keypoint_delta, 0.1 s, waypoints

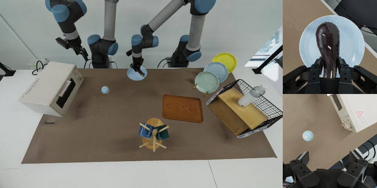R -391 591 696, 0 100 4, -78 -3 62, 85. L -20 815 813, 1 100 1, 71 -1 70, 30. Camera 901, 2 83 56, 100 -2 0

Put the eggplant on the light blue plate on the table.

R500500500 L498497509477501478518500521
